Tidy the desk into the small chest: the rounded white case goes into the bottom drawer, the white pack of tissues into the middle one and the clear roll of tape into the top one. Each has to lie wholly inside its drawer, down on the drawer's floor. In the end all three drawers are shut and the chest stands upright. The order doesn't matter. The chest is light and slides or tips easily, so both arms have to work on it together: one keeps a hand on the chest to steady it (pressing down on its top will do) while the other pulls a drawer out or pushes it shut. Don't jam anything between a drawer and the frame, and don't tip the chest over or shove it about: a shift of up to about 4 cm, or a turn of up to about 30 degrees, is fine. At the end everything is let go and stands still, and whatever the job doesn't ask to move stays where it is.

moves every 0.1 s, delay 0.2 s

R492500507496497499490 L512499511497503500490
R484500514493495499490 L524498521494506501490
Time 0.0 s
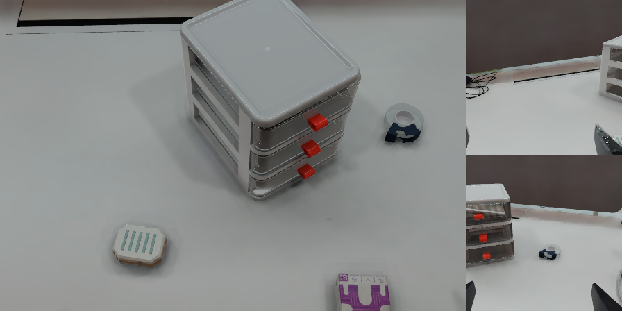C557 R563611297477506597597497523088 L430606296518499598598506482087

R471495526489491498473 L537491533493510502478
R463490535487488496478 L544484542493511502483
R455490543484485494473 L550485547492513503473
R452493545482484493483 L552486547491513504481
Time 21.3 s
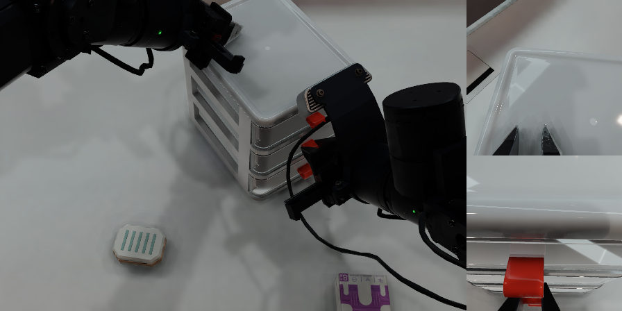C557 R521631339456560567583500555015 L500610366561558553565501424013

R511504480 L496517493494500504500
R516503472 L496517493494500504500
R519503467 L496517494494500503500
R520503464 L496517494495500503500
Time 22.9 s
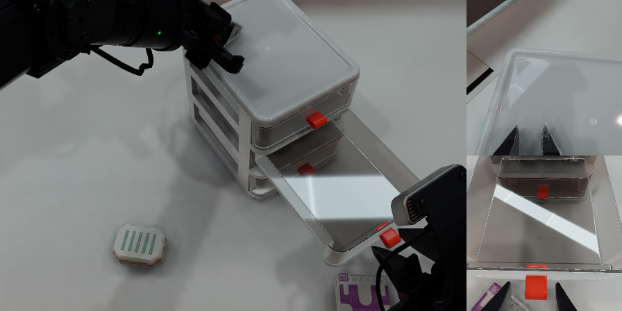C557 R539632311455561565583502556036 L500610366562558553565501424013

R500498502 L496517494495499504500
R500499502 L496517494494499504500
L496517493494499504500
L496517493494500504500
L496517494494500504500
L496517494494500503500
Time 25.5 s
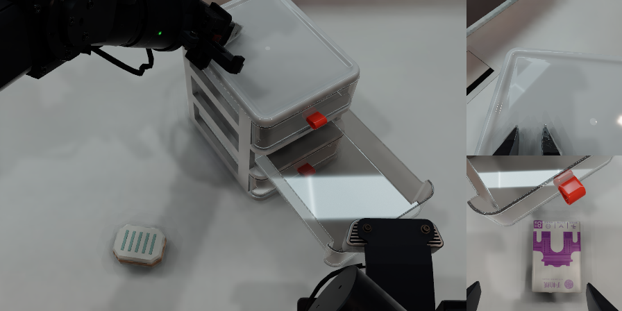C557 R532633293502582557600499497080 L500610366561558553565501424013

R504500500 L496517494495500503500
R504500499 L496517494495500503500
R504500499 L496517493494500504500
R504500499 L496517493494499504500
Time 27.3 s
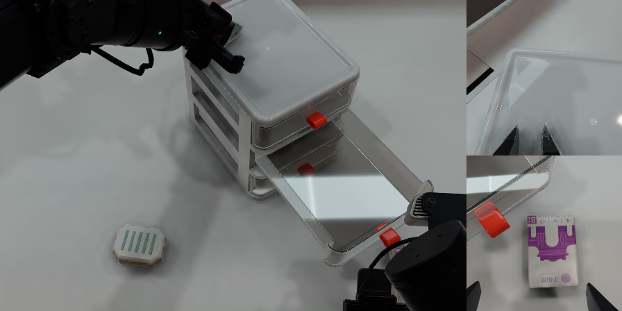C557 R548633300505582557600499494080 L500610366561559553565501424013

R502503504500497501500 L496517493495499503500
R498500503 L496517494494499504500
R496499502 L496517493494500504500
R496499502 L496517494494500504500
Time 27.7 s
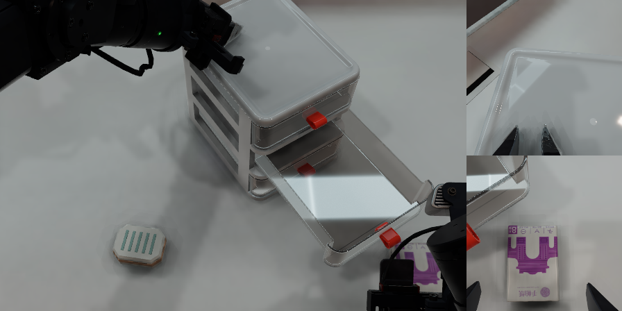C557 R551634302504582557600498495080 L500610366562558553565501424013

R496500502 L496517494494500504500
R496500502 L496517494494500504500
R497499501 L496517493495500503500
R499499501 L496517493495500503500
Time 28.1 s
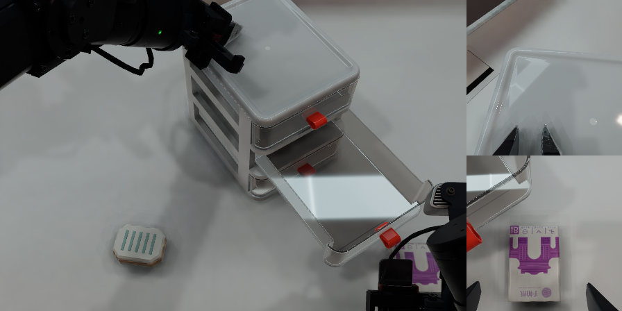C557 R550634302503582557600499496080 L500610366561559553565501424013

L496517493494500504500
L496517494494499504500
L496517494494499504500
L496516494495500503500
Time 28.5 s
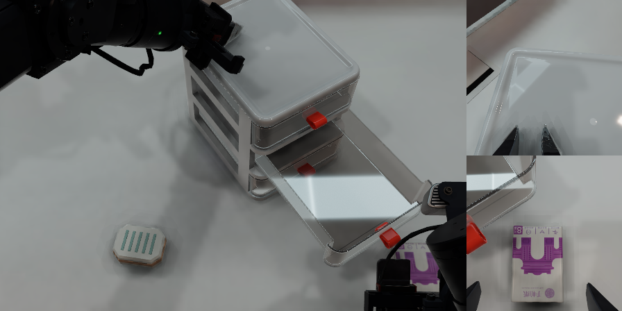C557 R550634302502582557600499497080 L500610366561558553565501424013

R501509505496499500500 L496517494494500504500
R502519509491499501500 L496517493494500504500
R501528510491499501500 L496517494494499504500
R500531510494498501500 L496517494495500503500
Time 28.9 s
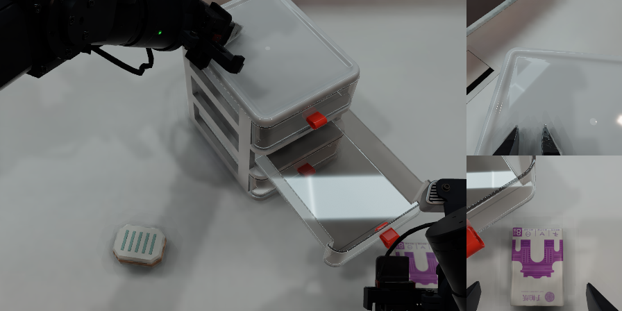C557 R550637304502585552600499497080 L500610366561558553565501424013

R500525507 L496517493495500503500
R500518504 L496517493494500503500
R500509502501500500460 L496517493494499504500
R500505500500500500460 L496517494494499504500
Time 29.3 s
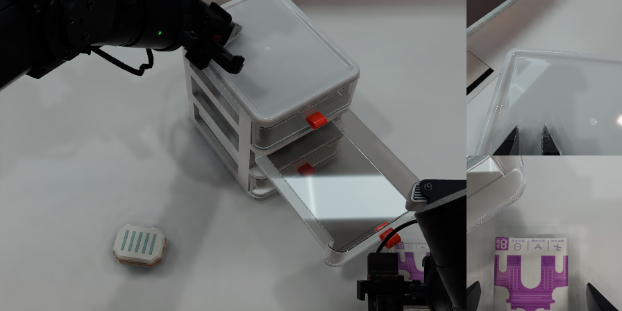C557 R550646307501588548600500498080 L500610366562558553565501424013

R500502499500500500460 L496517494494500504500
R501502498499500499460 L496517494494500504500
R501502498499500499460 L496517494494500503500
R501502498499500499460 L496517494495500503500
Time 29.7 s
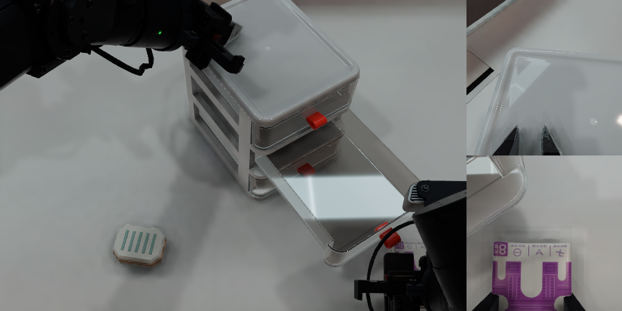C557 R550647308501587549600500498043 L500610366561558553565501424013

R501502498499500500460 L496517494495499504500
R501501498 L496517494494499504500
L496517493494499504500
R500501498 L496517493494499504500
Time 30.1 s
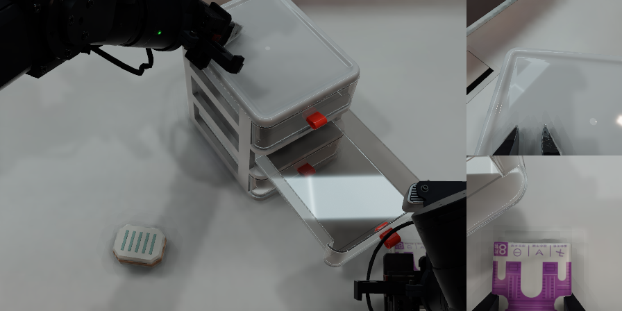C557 R550647308501587549600500498043 L500610366562558553565501424013

L496517494495499504500
L496517494494499504500
L496517494494499504500
L496517493494500504500
L496517494495500503500
L496517494495500503500
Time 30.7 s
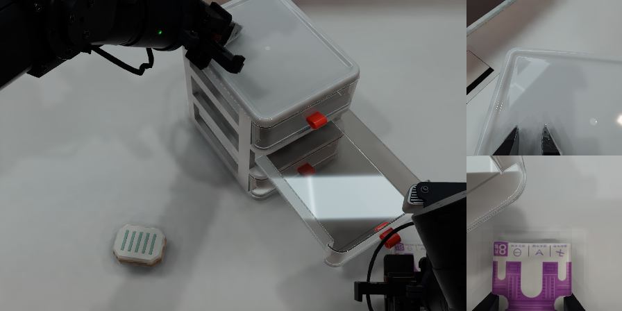C557 R550647307501588548600500498043 L500610366561558553565501424013

R502490497 L496517493494500504500
R505480493 L496517493494500504500
R506461492501497499490 L496517494494499504500
R505447493502494499490 L496517494495499503500
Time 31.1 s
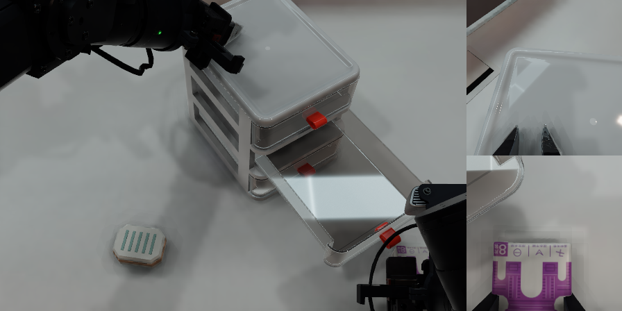C557 R551644305501588547600500499043 L500610366562558553565501424013

R502436496501489500490 L496516494495499503500
R500433499499484499490 L496517493494500504500
R487439513499479499490 L496517493494500504500
R474449524499476499490 L496517494494500504500
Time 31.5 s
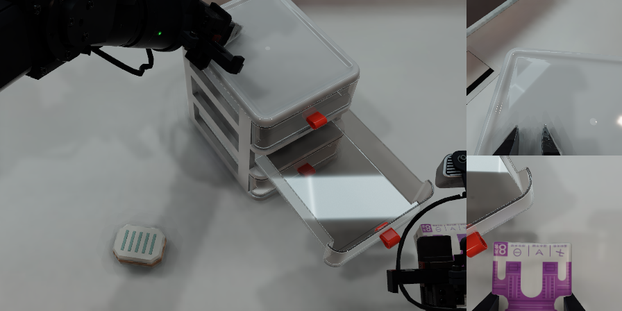C557 R552625304496587548600501507043 L500610366562558553565501424013

R463472536499478499490 L496516494495500504500
R458488542500480499490 L496517494495500504500
R458507542501481500490 L496517494495499504500
R461516540502481500490 L496517493494499504500
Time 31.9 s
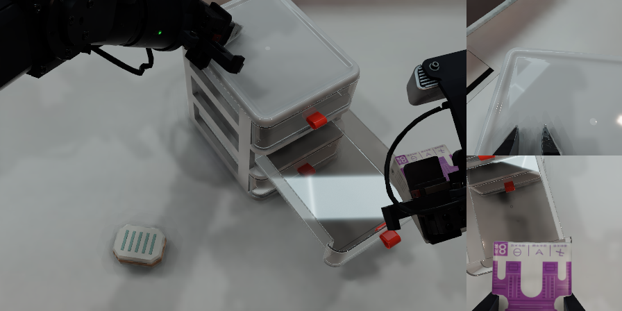C557 R540609317483589543593501536043 L500610366561558553565501424013

R476530525503485501490 L496517493494499504500
R488540513504488501490 L496517493494499504500
R496537506503494501490 L496517494494499503500
R497529508504497501490 L496517494494499504500
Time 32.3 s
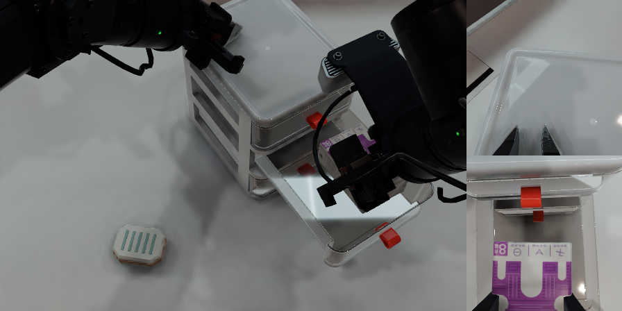C557 R530619324476589538585501552043 L500610366562558553565501424013

R496517508504499502490 L496517493494500504500
R496512507503499502490 L496517494494500504500
R497504506503500501524 L496516494495500503500
R497499505503500501524 L496517494495500503500
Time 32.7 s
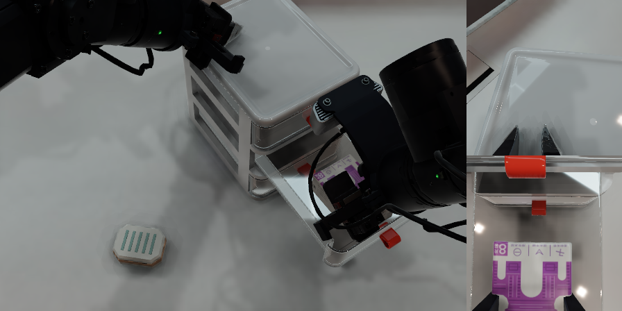C557 R530632325474589538584501555043 L500610366561558553565501424013

R498498504502500501519 L496517494495500504500
R498498504 L496517494494499504500
R498498504 L496517493494499504500
R498497504 L496517494494499504500
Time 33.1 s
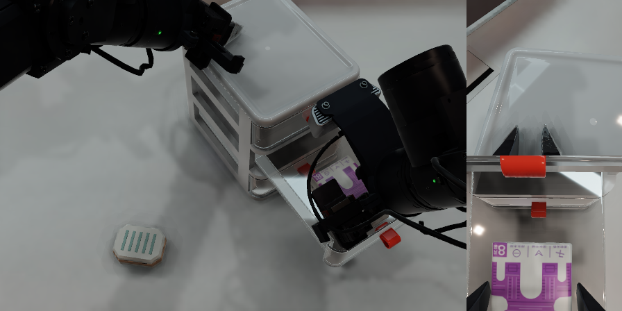C557 R530632325474589538584501555065 L500610366562558553565501424013

R499498503 L496517494494500504500
R499499502 L496517494495500504500
L496517493495500503500
L496517493495499503500
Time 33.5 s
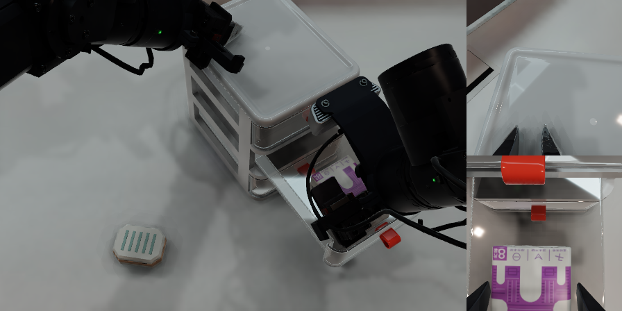C557 R530632326473588539584501555065 L500610366561559553565501424013

L496517493494499504500
L496517494494500504500
L496517494494500504500
L496517494494500503500
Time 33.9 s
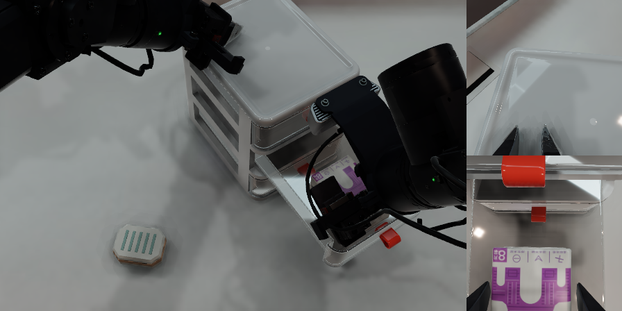C557 R530632326473588539584501555065 L500610366561558554565501424013

L496517494494500503500
R500488499 L496517494494499504500
R500476499 L495518494494499504500
R509468485507500504493 L496517494494500503500
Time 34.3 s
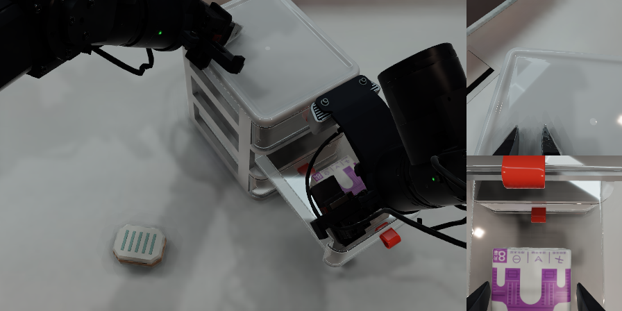C557 R530631326473588539584501555065 L500610366561558553565501424013

R517466471514500508493 L496517493494500503500
R523476460522499513486 L496517493494500504500
R525486458527499516489 L496517494494499504500
R521502465528499516486 L496517494494499504500
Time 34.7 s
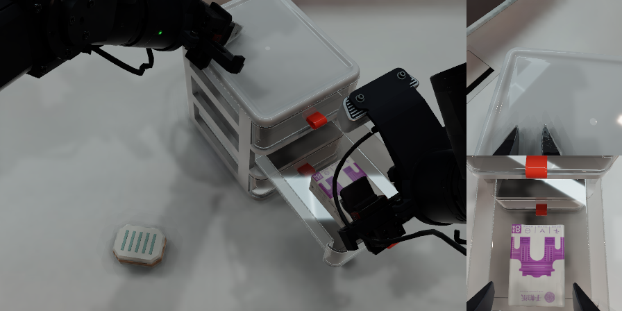C557 R536619317464577553584501555055 L500610366561558553565501424013

R515511475528499515491 L496517494495500503500
R501522497518499509495 L496517494495500503500
R489526516509499504500 L496517493494500503500
R484515528505500502500 L496517493494500504500
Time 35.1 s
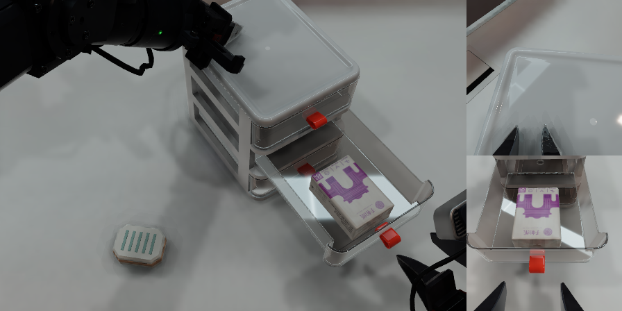C557 R543626305453553571583502555041 L500610366561558553565501424013

R485504529504501501500 L496517493494500504500
R482495535504501501500 L496517494494499504500
R480496538 L496516494495500503500
R478496540 L496516494495500503500
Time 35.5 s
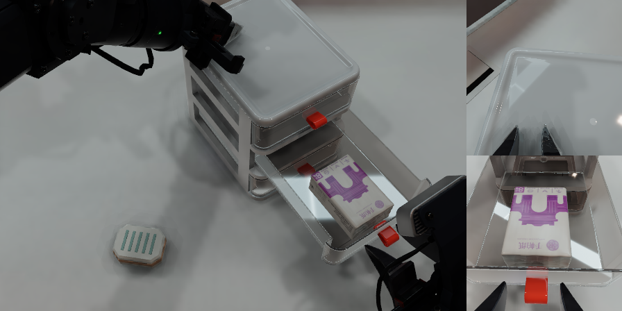C557 R536632315451551571583501556041 L500610366561558553565501424013

R477496541 L496517493494500504500
R479496538 L496517494494499504500
R482497533 L496517494494499504500
R487497525 L496517494495500503500
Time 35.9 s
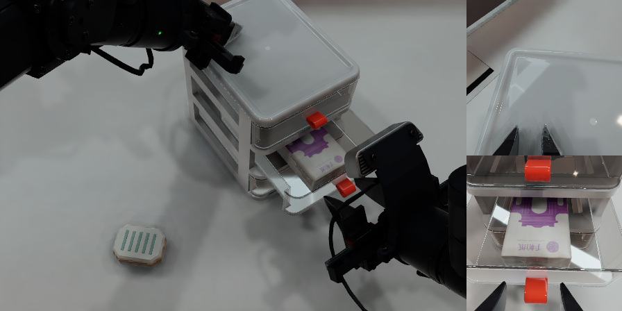C557 R527632330451550571583500556041 L500610366562558553565501424013

R490497519 L496517494495500503500
R492498515 L496517493494500504500
R492499514 L496517493494499504500
R495499509 L496517494494499504500
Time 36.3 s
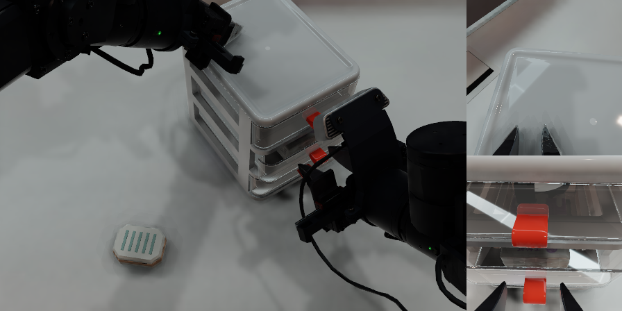C557 R522632338451550572583500556041 L500610366562558553565501424013

R499499503 L496517494495499504500
L496517493494500504500
L497515494495500503500
L497516494495500503500
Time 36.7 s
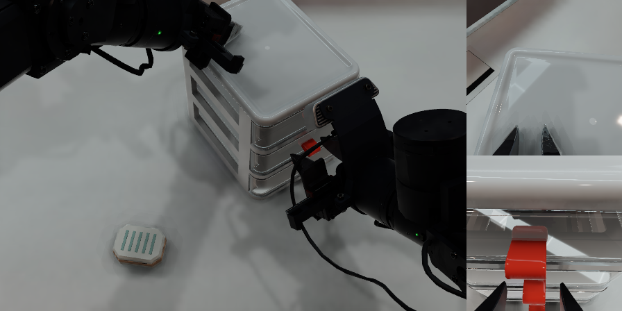C557 R521632340452550572583500556040 L500610366561558553565501424013

L497516494495500503500
L497515494495500503500
L497515494495500503500
R504501494 L497516494495500503500
R508503487 L497515494495500503500
R508515487503500502500 L497515494495500503500
R505525491505500503500 L497515494495500503500
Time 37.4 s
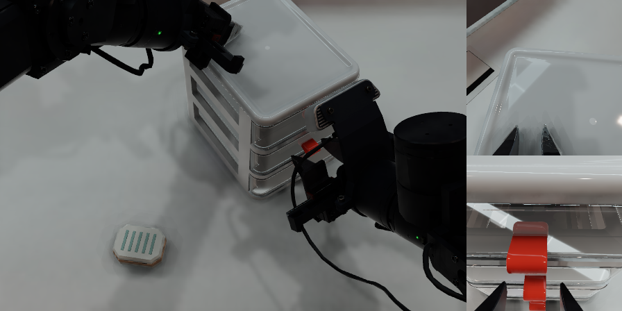C557 R522633337452550572583500555040 L500610366561558553565501424013

R501527499505500503500 L497515494495500503500
R498522504505500503500 L497516494495500503500
R495510510504499502500 L497515494495500503500
R493503511 L497515494495500503500
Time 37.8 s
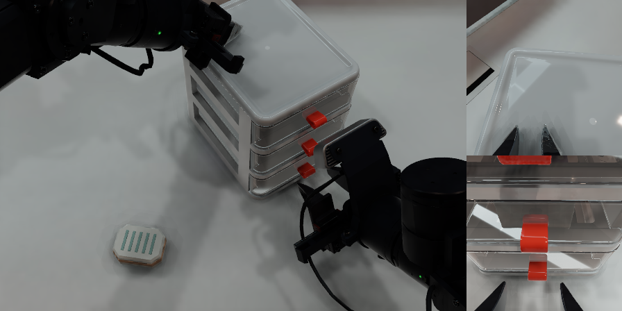C557 R523642336451545575584500555040 L500610366561558553565501424013

R495498508 L497516494495500503500
R498501502 L497515494495500503500
R500503498499500500460 L497515494495500503500
R500503498499500500460 L497516494495500503500
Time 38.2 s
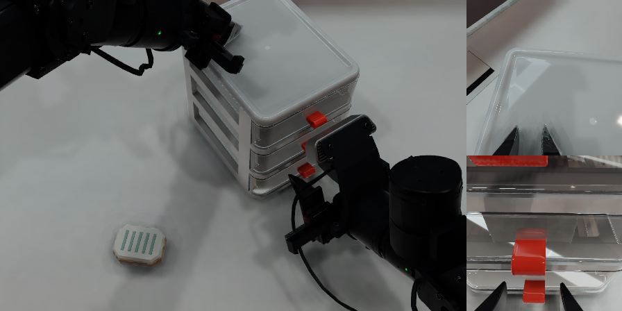C557 R521643339450542575583500555040 L500610366561558553565501424013

R500502498499500500475 L497515494495500503500
R500503498499500500486 L497515494495500503500
R500503498499500500486 L497515494495500503500
R500502498499500500486 L497516494495500503500
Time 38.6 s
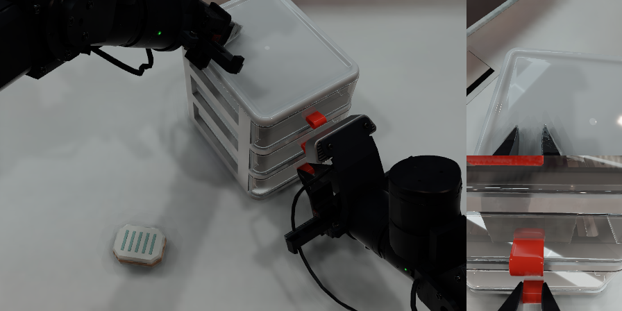C557 R521643339450542576583500555015 L500610366561558554565501424013

R505502490 L497515494495500503500
R510502481 L497515494495500503500
R516502472 L497515494495500503500
R519502468 L497515494495500503500
R520502466 L497516494495500503500
R520501465 L497516494495500503500
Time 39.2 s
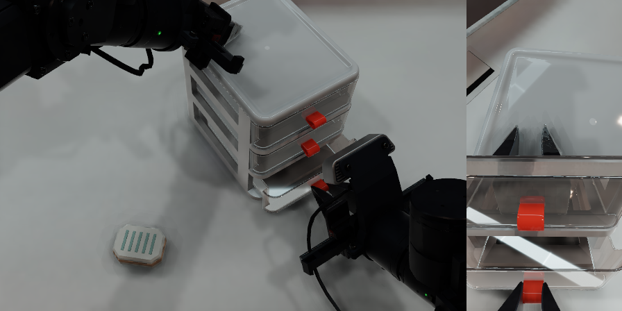C557 R527643330451542576584500555015 L500610366561558554565501424013

R520501465 L497515494495500503500
R519501466 L497515494495500503500
R516501472 L497515494494500503500
R513500477 L497516494494500504500
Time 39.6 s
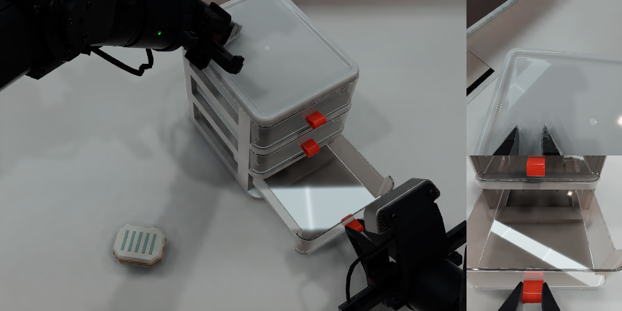C557 R535643317451543576584500555015 L500610366562558554565501424013

R507500487 L497516494495500503500
R501500495 L497515494495500503500
R499500499500499500522 L497515494495500503500
R500500500500499500522 L497516494495500503500
